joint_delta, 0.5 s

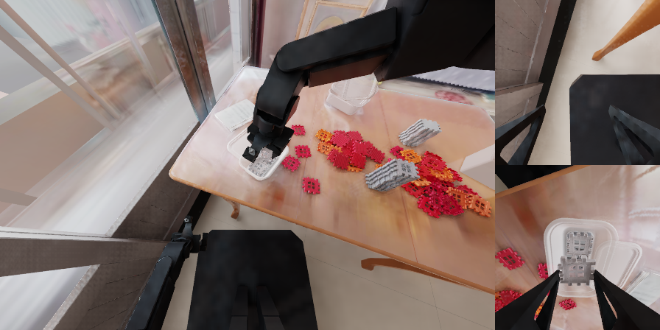R joints -95 16 111 -97 -55 59 47, 465 -31 81, 0 2 -100, 56 83 1, 52. L joints -30 -8 3 88 8 -3 -41, 251 265 -295, 30 0 -95, -1 -100 0, 99. Torso joints 120. Base. Camera 219 24 422, 50 0 -86, 0 -100 0

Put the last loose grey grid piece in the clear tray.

R519477524493474424536490 B500500500
